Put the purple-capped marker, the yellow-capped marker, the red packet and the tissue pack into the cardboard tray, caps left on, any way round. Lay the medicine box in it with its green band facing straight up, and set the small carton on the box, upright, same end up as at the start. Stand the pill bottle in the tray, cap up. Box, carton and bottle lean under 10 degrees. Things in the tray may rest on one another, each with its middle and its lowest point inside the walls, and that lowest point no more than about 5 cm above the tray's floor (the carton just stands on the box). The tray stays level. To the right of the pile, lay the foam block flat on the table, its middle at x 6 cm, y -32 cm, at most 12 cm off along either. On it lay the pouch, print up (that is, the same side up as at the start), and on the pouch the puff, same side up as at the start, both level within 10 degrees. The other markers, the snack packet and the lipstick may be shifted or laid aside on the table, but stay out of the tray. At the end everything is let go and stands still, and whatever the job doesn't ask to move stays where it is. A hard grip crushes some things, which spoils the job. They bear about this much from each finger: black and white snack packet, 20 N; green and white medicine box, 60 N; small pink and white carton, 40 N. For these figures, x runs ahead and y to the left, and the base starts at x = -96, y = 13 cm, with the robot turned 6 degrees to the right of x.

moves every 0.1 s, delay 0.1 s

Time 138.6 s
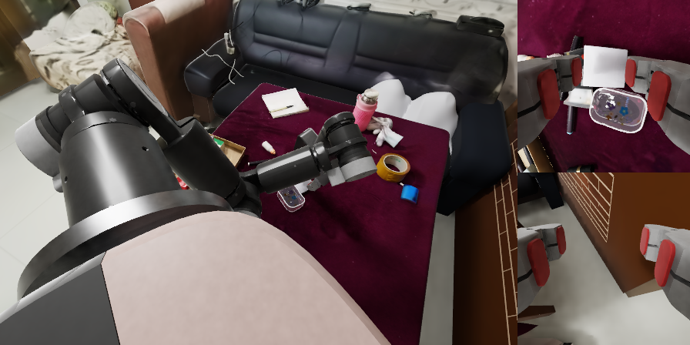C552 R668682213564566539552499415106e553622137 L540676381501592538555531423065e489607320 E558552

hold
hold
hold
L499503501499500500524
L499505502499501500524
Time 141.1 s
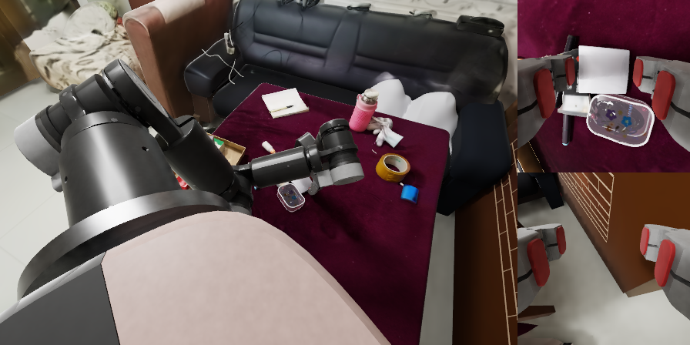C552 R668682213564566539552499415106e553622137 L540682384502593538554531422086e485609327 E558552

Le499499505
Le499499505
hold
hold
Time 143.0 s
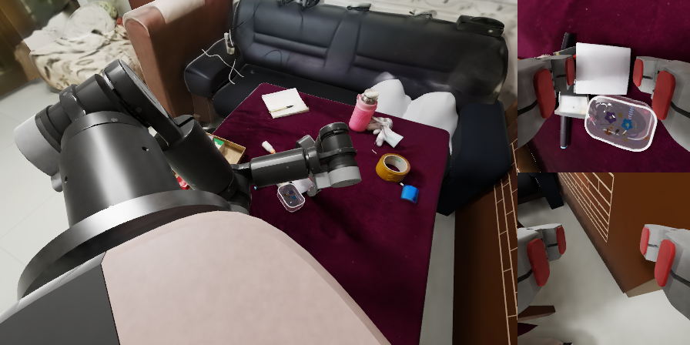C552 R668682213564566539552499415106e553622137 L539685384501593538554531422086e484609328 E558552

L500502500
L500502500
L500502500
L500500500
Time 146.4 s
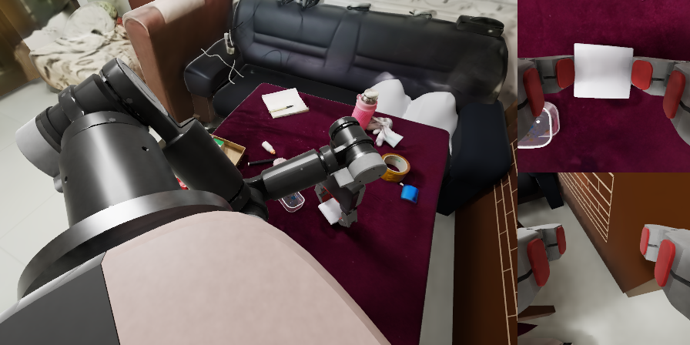C552 R668682213564566539552499415106e553622137 L562684352520597511549500413056e491605314 E558552

L500500500500500500505
L500500500500500500505
L500505500500500500505e498502500
L500514500e495504500
L499516500500500500505e495504500
L498509500500500500505e497502500
L499502500500500500505
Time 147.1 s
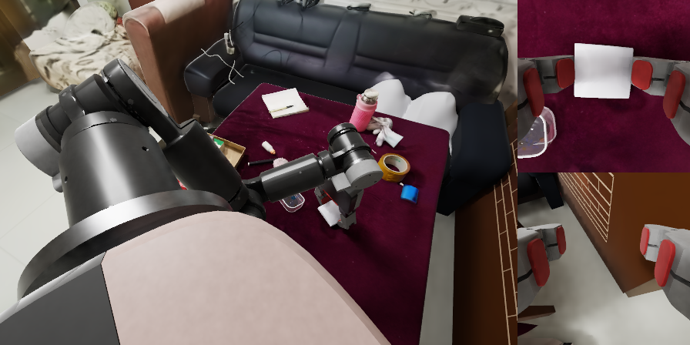C552 R668682213564566539552499415106e553622137 L562688352520597511548500413056e490606314 E558552

L500500500500500500505
L500500500500500500505
L500500500500500500506
L500500500500500500540
L500499500500500500539
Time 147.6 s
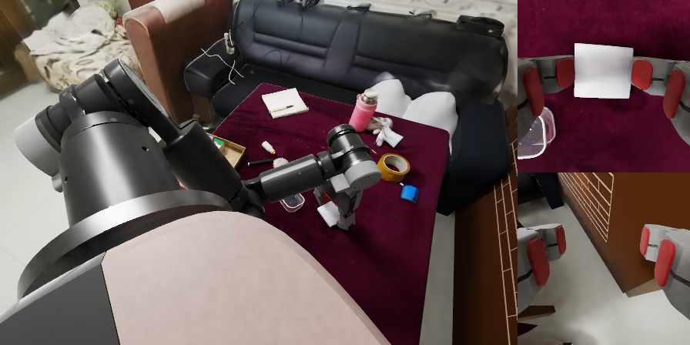C552 R668682213564566539552499415106e553622137 L562688352520597511548500413077e490606315 E558552

L500499500500500500511
Le495504516
L500497500500500500505e494504519
L499494503
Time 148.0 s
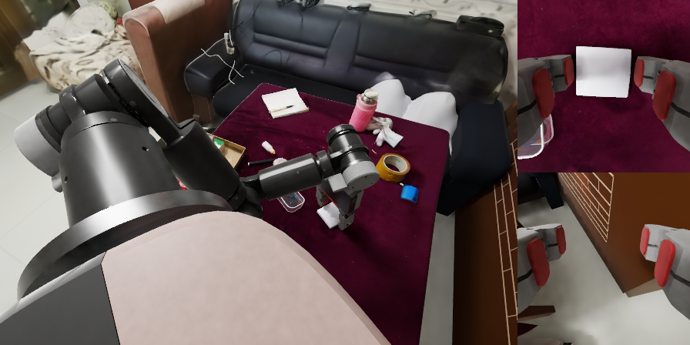C552 R668682213564566539552499415106e553622137 L561688353520597512549501413088e489607317 E558552

L500487500
L500481499
L496480501500508500500e497500521
L492481503500516500500e491503529
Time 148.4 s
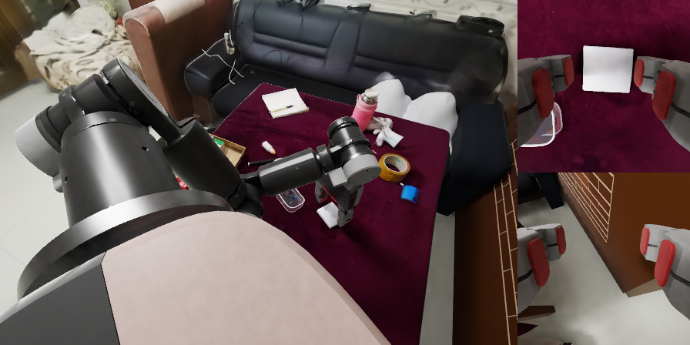C552 R668682212564566539552499415106e553622137 L561682351520597509544499410088e489606320 E558552

L488482507500518500500
L487483506500518500500
L488482505500518500500
L488482504500518500500
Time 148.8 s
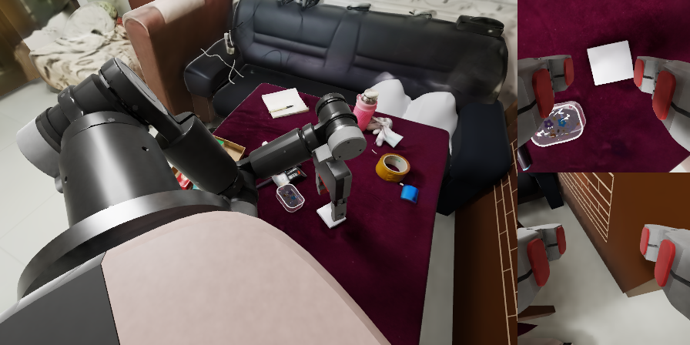C552 R668682213564566539552499415106e553622137 L556674355522597504518500402088e487606330 E558552

L488483505500518500500
L488483505500518500500
L492489503500510500500
L497498501
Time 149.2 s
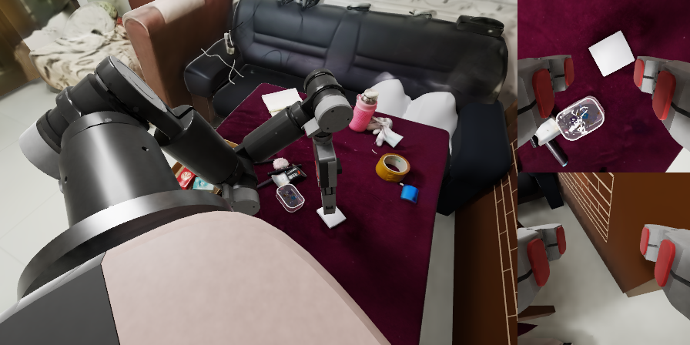C552 R668682213564566539552499415106e553622137 L552668357523597499495500400088e486605336 E558552

L498500498
L497500498
L498500498
L498501498
hold
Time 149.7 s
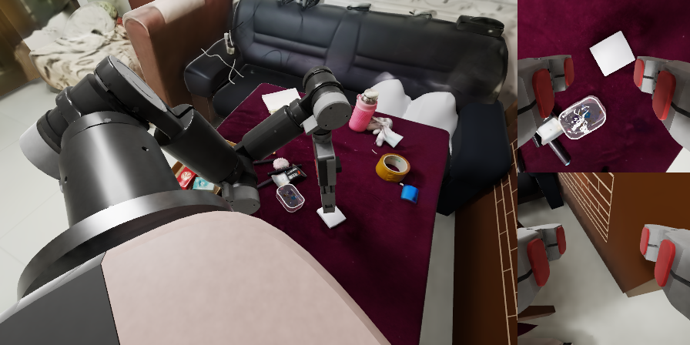C552 R668682213564566539552499415106e553622137 L552668357523597499495500400088e486604337 E558552

hold
hold
L499500500e500499501
L496502502500504501500e499499502
L492506504501508502500e498499505
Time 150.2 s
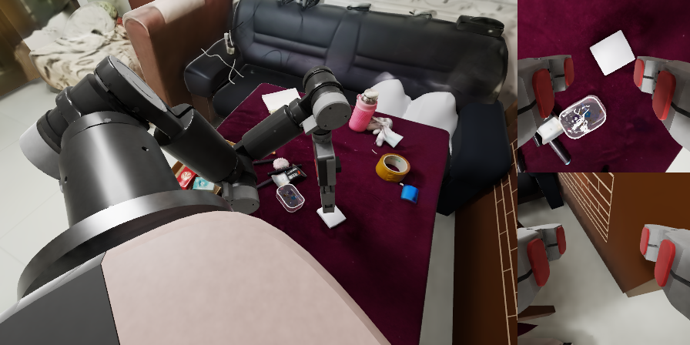C552 R668682213564566539552499415106e553622137 L551668357523597498492500400088e485604338 E558552

L488508506501510503500e495500507
L485509508501514503500e494499509
L484510509501516502500e492500510
L482511510500517502500e491499511
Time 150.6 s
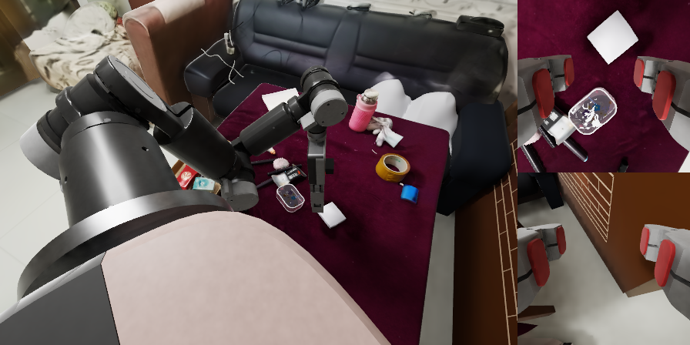C552 R668682213564566539552499415106e553622137 L545672360519598496472501404088e483604341 E558552

L480511511499519502500e491498513
L480510511499520502500e491498513
L479509511499520501500e490498513
L480508510499520500500e489498513
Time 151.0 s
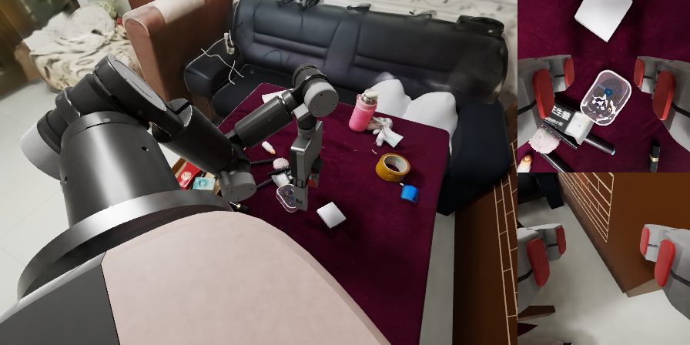C552 R668682213564566539552499415106e553622137 L537677364514599489444499417088e479603346 E558552

L481507509499519499500e489498512
L482505509498518499500e490497512
L484504509498516498500e491496512
L486503508499514498500e491497510
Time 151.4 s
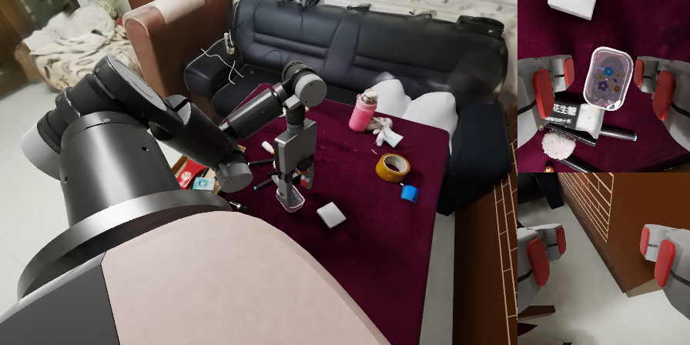C552 R668682213564566539552499415106e553622137 L529679368512598483423499437088e475602351 E558552

L488502506499513498500e493497508
L491501505499511498500e495497507
L494500504499507498500e496497505
L496500502499504499500e498498503
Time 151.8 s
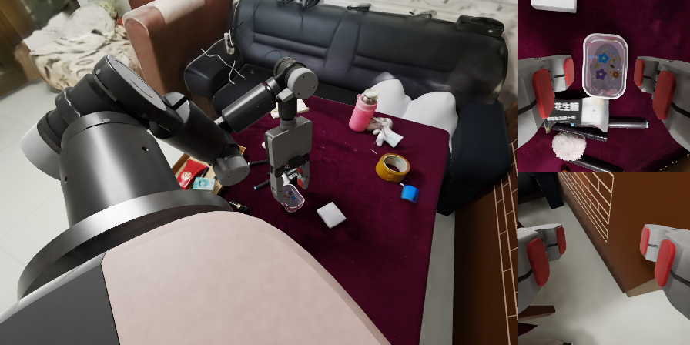C552 R668682213564566539552499415106e553622137 L525680370512597480413500450088e472601354 E558552

Le499499502
hold
hold
hold
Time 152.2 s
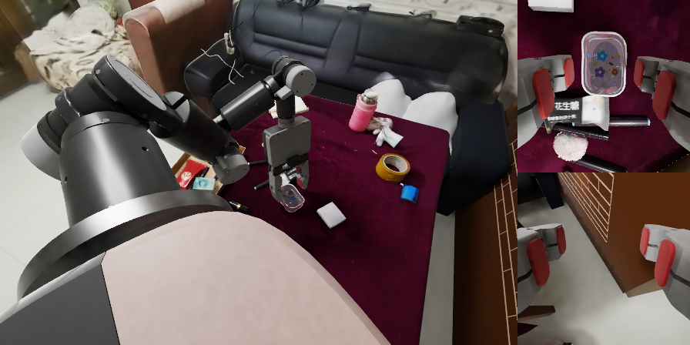C552 R668682213564566539552499415106e553622137 L525680370512597479413500451088e471602354 E558552

hold
L501510499500499500500e498503497
L503527495500498500500e495509492
L501531493e494511490
L499516495e497506495
L499503498
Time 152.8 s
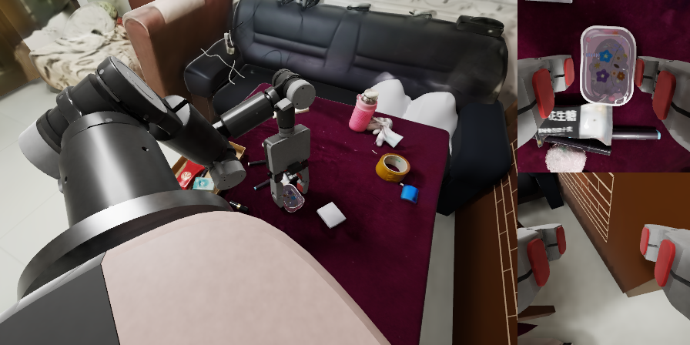C552 R668682213564566539552499415106e553622137 L526689369513597480414501450088e470604352 E558552

hold
hold
hold
L500500500500499500469
L500500500500499500469
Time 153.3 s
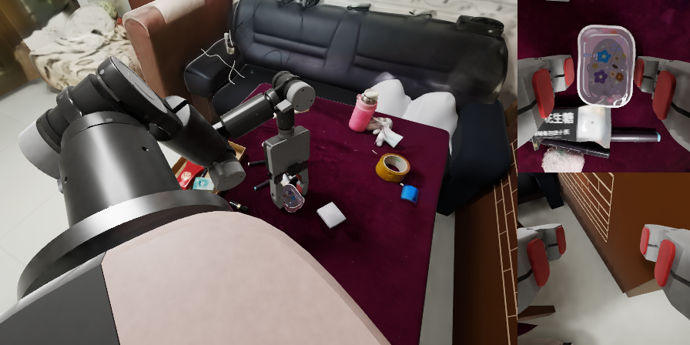C552 R668682213564566539552499415106e553622137 L526688369513597480414501450063e470604352 E558552

hold
L500500500500500500507
hold
hold
